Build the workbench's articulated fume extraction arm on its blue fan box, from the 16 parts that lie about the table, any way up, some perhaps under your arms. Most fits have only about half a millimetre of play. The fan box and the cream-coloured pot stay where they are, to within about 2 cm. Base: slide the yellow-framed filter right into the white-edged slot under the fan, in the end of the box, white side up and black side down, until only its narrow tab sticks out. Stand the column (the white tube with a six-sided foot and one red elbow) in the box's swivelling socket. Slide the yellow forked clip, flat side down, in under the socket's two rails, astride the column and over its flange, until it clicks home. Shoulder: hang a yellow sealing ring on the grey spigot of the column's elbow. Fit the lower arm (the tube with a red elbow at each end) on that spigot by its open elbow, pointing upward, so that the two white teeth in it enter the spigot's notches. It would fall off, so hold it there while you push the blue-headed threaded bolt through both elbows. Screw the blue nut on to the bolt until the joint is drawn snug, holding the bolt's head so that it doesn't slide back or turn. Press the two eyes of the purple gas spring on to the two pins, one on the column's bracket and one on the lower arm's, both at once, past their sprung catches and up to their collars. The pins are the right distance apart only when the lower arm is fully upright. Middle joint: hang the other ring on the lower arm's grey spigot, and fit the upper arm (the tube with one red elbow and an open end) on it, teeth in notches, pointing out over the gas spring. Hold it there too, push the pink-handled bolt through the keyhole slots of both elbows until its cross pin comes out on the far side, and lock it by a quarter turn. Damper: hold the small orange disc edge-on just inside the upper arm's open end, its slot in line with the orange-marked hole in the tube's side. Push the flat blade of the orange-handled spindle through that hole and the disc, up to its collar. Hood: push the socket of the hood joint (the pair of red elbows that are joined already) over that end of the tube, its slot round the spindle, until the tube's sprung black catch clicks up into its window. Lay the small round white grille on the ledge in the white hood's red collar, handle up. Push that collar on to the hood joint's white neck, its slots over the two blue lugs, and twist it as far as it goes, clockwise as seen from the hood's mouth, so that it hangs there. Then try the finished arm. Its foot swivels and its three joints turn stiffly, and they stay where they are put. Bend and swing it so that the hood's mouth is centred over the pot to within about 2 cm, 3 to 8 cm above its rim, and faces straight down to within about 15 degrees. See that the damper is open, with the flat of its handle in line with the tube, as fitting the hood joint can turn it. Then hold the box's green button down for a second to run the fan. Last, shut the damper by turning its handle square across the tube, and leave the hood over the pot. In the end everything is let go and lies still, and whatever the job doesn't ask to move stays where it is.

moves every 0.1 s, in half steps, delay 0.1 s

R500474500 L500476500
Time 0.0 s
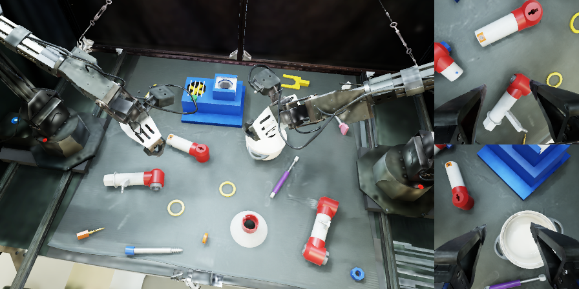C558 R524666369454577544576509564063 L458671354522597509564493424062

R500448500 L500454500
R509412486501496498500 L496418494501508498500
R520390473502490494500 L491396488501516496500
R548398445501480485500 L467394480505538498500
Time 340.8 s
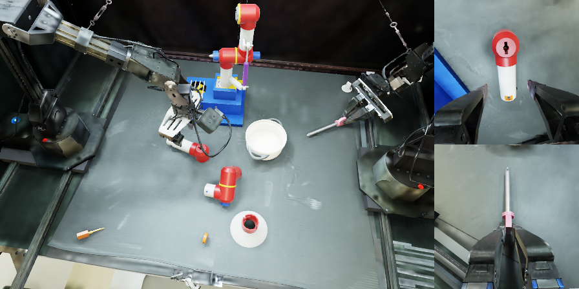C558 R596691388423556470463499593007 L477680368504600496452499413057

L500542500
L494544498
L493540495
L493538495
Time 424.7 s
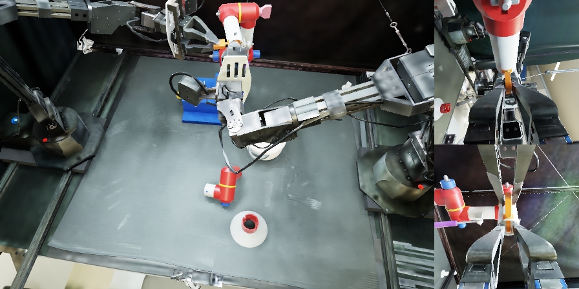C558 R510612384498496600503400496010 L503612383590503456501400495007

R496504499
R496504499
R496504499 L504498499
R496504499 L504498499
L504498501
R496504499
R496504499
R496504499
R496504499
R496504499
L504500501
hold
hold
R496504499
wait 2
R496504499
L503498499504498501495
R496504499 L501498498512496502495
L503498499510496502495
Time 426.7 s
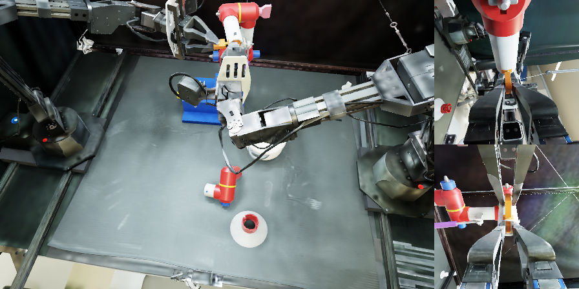C558 R510612384497496600503400496009 L503612383590504457501400492007

L502500501506498502495
L504500501496498501495
L504498501487498500495
L506498502482498498495
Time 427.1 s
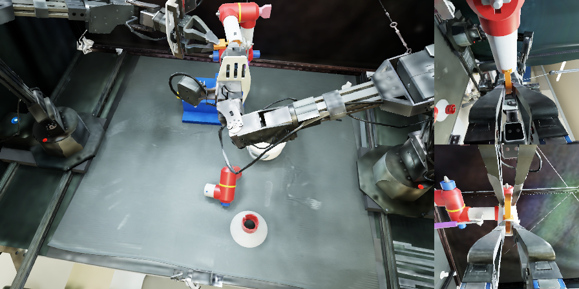C558 R510612384497495600503400495009 L503612383590505457501400492007

R498504499 L504498501477498498495
R496504499 L503500503483498500495
R499506502 L502502501489500500495
R507500505 L502506501501500503495
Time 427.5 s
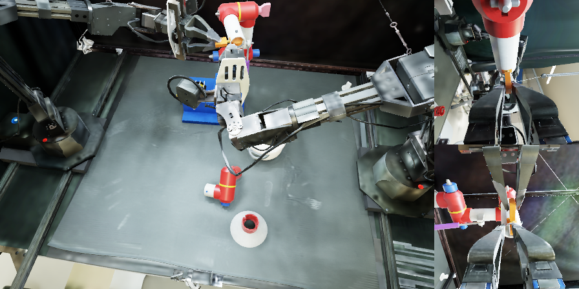C558 R509612383495495600502400495009 L504611383591500458500400500007

R509498505 L500508500509500503495
R507498505 L500506500509500503495
R506498502
R504498501
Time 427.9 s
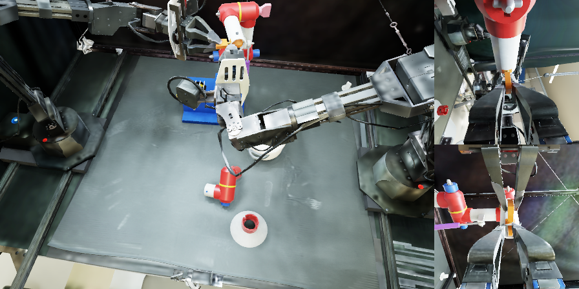C558 R509612383495495600502400495009 L504612383591502458501400497007

R505500504
R503498503
R503498503
R503498503
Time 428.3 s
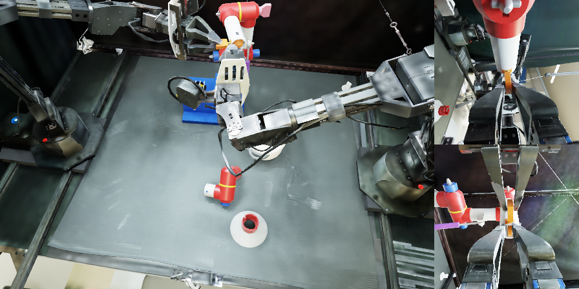C558 R509612383496495600502400495009 L504612383591503458501400496007

hold
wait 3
R501498503500502500540
R501500503498502499540
R500498500500500500538
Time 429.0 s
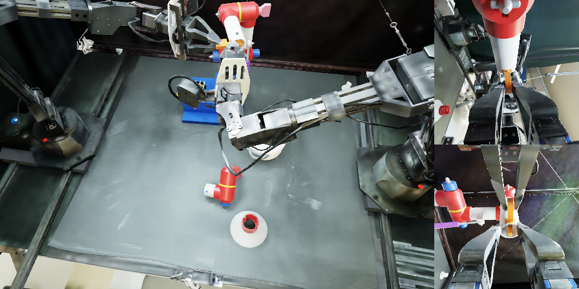C558 R510612384497495600502400495032 L504612383591503458502400496007

R495498492499498502519
R493498491499496502507
R495498492
R495498492
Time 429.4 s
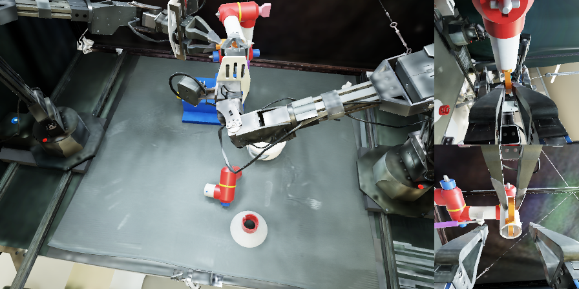C558 R510613385498496600502400496060 L504612383591503458502400496007

R498498495
hold
hold
hold
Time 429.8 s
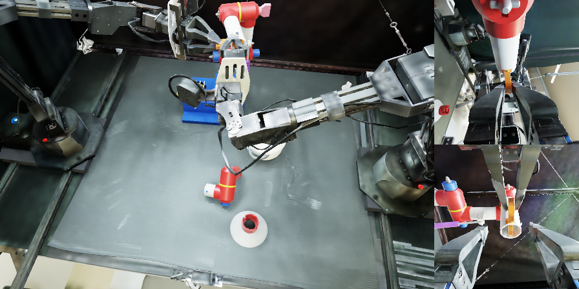C558 R510613384497496600502400496060 L504612383591503458502400496007

hold
R501502475
R503500450
R498526440489506517500
R494554445479510535500
R493580461470518547500
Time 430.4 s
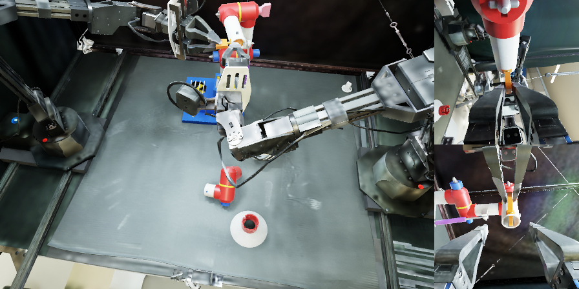C558 R510614376498500600511401500060 L504612383591503458501400496007

R491592467466522554500
R491598467465526555500
R489600460465528555500
R490602452466534554500
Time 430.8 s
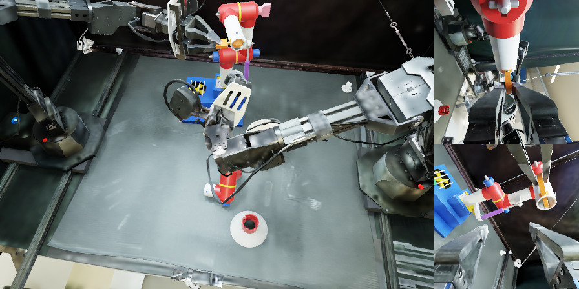C558 R508631369509524597552416516060 L504612383591503458501400496007

R490600445466536552500
R490600439467540550500
R492600435470542549500
R491598426471544545500
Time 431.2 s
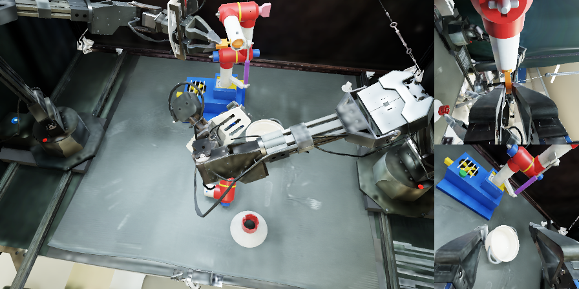C558 R506645360518545588579440515060 L504612383591503458501400496007

R491594420470548542500
R492590416471550538500
R495586415473552535500
R496574422477546528500
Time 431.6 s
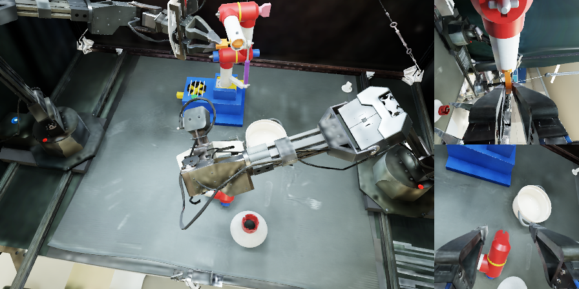C558 R504660346526565571595468495060 L504612383591503458501400496007

R498564429480542520500
R499550444484532514500
R501538456488526509500
R503526475492514504500
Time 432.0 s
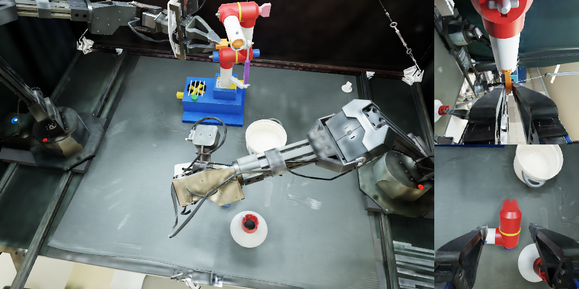C558 R503670335531576556594481473060 L504612383591503458501400496007

R502514488496506499500
R504510495
R503508499
R504508499
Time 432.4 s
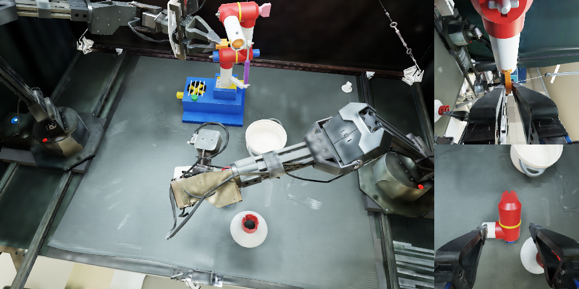C558 R502671332532578553593482469060 L504612383591503458501400496007

R504508499
R504506501
R504504501
R504504501
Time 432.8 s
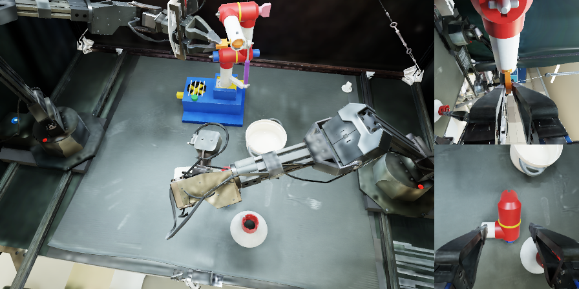C558 R503672332533578553593481469060 L504612383591503458501400496007

R502504501
hold
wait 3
R507514511
R514526520
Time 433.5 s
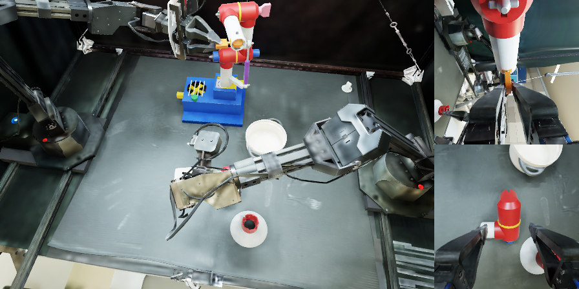C558 R503673332534578553593480469060 L504612383591503458501400496007

R510518519500498500500
R508510520
R505506521
R504502518
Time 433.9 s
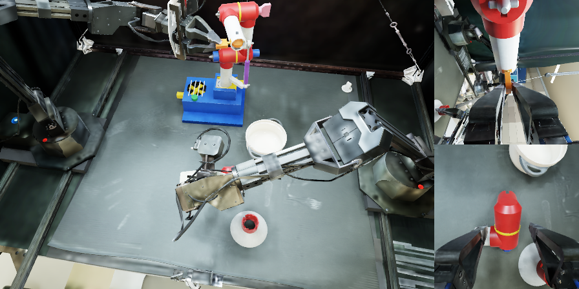C558 R506679334535577554593478471060 L504612383591503458501400496007

R502500518501504504500
R503500516501504504500
R501500515500502506500
R500496513500502506500
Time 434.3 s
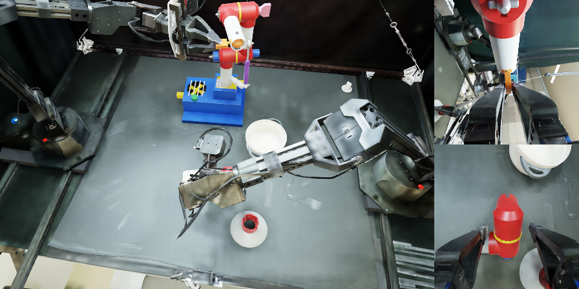C558 R507681336535577554593478471060 L504612383591503458501400496007

R499496515500502506500
R502496513
R502496513
R500496513
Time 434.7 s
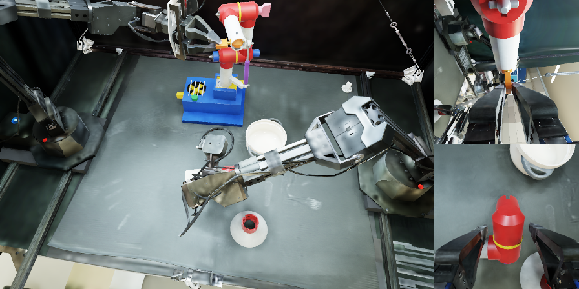C558 R508683337535577554593478471060 L504612383591503458501400496007

R498494510
R497490509
R497488508
R498486506
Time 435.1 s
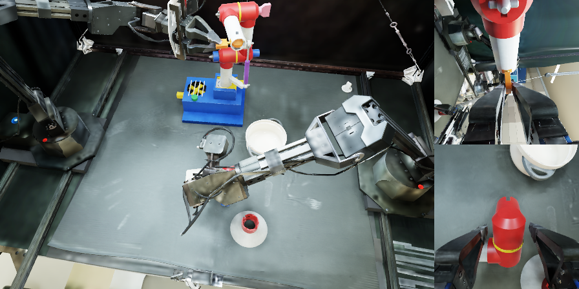C558 R508684338535577554593478471060 L504612383591503458501400496007

R496486505
R498488506
R497496503
R497498501
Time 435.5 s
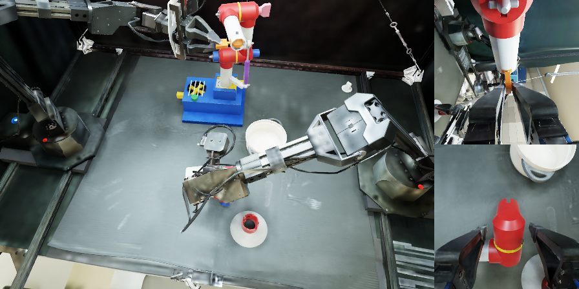C558 R508683339534578553593480470060 L504612383591503458501400496007

hold
hold
R500500500500500500460
R500500500500500500460
R500500500500500500460
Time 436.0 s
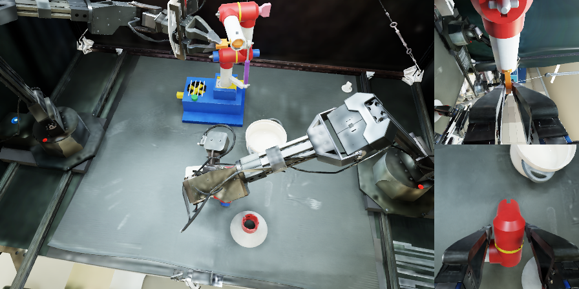C558 R508683339534578553593480470044 L504612383591503458501400496007

R500500500500500500460
R500500500500500500460
R500500500500500500460
hold
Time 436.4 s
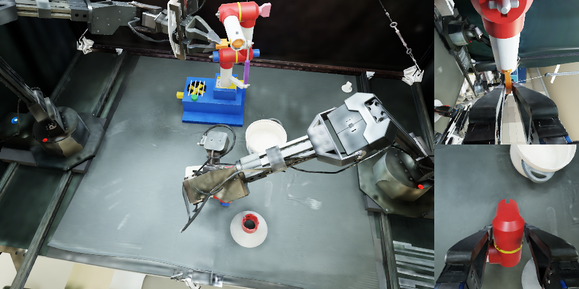C558 R508683339534578553593480470042 L504612383591503458501400496007

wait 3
R500480500 L500500500500500500540
R500462500 L500500500500500500540
R501432509504490495490 L500500500500500500536
R502410518505480491490 L500500500500500500516
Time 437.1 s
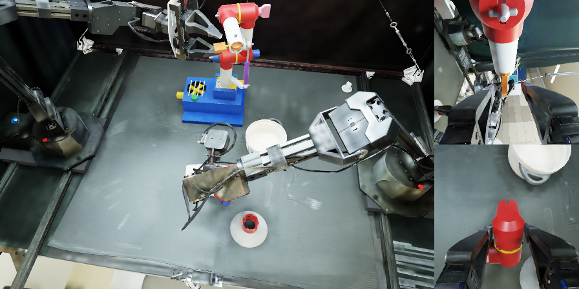C558 R508678340534577554593479471042 L504612383591503458501400496048

R507408534513462481490 L500502500500500500505
R510412548518448473490
R514418554524442464490 L476500513
R514418550527440461490 L452500521
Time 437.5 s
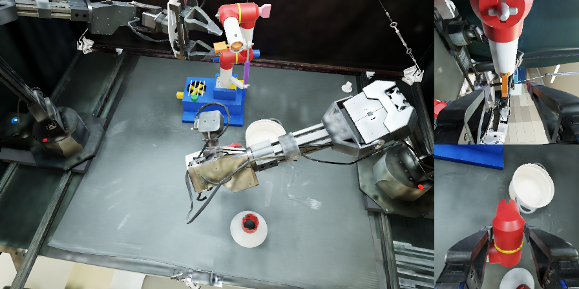C558 R509664347529568567594468492042 L503612383591503458501400496052

R511416545528442459490 L443502516516506502500
R511416540529444455490 L447502500533512503500
R512414538532448454490 L466504481549518505500
R509414533532450452490 L486502474563520504500
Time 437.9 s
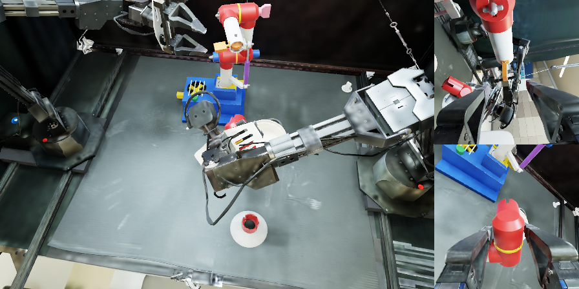C558 R512650356518550585580443517042 L495612385589509455502402483052

R509412529536454449490 L497504478568518501500
R506410524536454447490 L501506479569520497500
R507410517538458448490 L503510486570520496500
R504410512540462449490 L505514493570520494500
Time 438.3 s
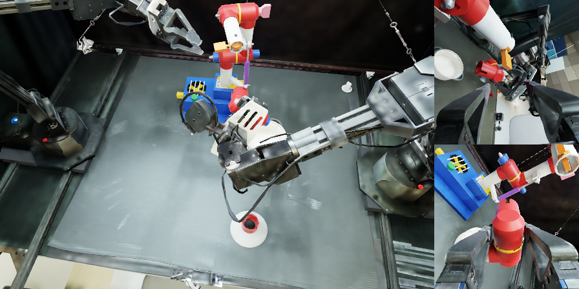C558 R514634362505529596551417522042 L493614382583529453499416446052

R504416506543466447490 L504512499571520492500
R504420501542470449490 L505512504571520492500
R502430501537476456490 L505508508571522492500
R499440504533480461490 L509504512569522491500
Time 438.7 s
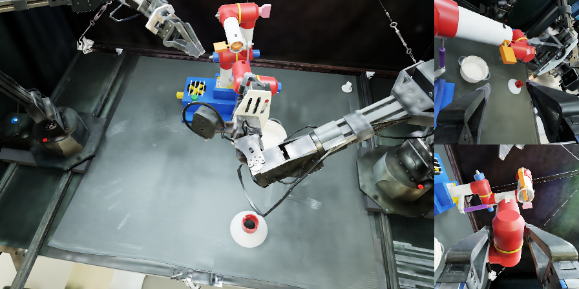C558 R516619365492507599517402508042 L493618382579546458487447416052

R494466517522486476490 L510498514569524491500
R489486530510494489490 L511498517569524491500
R491498524506498496490 L512494519568524489500
R495502515 L513490522568524489500
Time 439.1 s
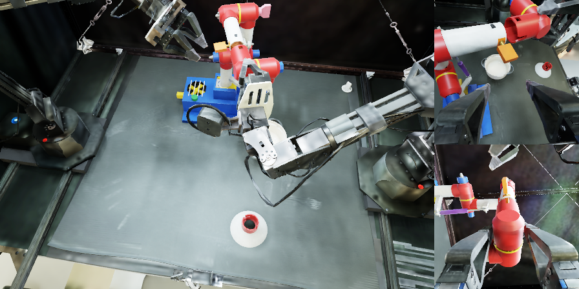C558 R516612369485498599504400498042 L494620386575559470469492405052

R495504502 L515484523565522490500
R494504498 L516480521564522489500
R496504499 L516478521561522490500
R495504496 L518474521557520489500
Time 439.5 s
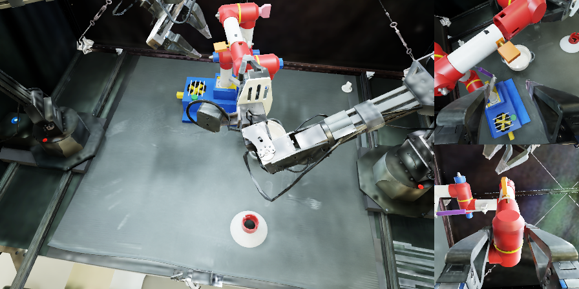C558 R516612369485497599504400498042 L495619390575564482457526413052

R496504499 L517472519553518489500
R496504499 L517470517550516491500
R496506499 L518470515546516491500
R496506499 L516470514546516491500
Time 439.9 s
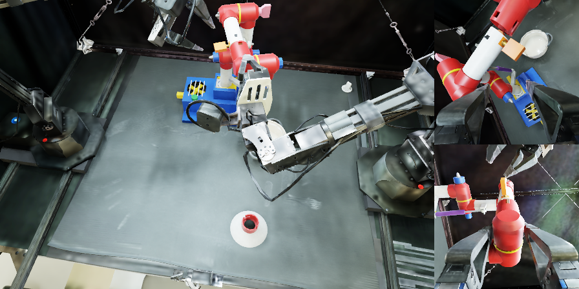C558 R515612369484496599504400497042 L497616394576565494449553432052

R498504499 L517470512544514490500
L517470511543514488500
L518472509542516490500
L519472507542514490500
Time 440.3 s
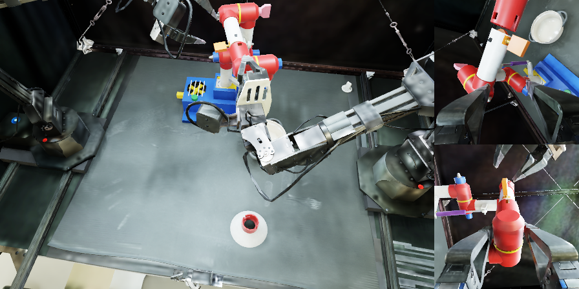C558 R515612369484496599504400497042 L499613397578563504445571455052

L516480504535512491500
L516480502531512490500
L513484500528512493500
L513488500528510493500
